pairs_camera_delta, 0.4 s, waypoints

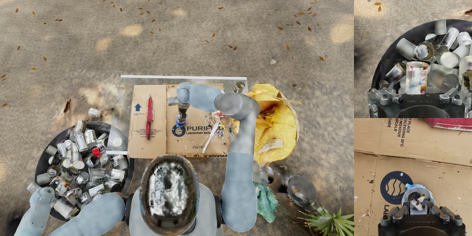R 27 3 1302, -5 44 90, -16 -89 43, 29. L -744 412 1245, -39 12 91, 58 -74 34, 97. Camera 1692, -2 -44 -90

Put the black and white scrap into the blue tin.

R: position x=-1 y=+3 z=+8 rotation rx=-0.2 ry=-0.8 rz=+0.3 grip=+15 | L: position x=+0 y=+0 z=+0 rotation rx=-0.3 ry=+0.0 rz=+0.3 grip=+1
